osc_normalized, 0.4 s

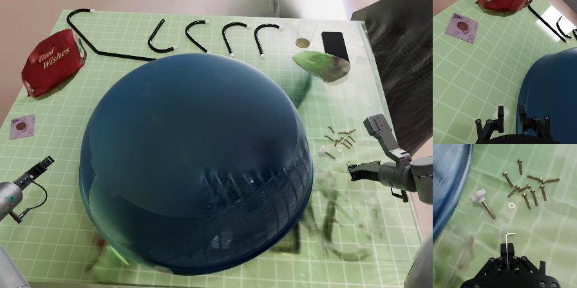R 548 -145 20, 57 28 -78, 44 -90 0, 2. L 461 645 92, 84 0 -55, 34 -79 51, 23. Camera 17 187 858, 57 4 -82, 6 -100 0

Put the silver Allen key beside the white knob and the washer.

[0.019, -0.007, -0.044, -0.008, -0.002, -0.019, 1.00, 0.000, 0.000, 0.000, 0.000, 0.000, 0.000, 0.39]
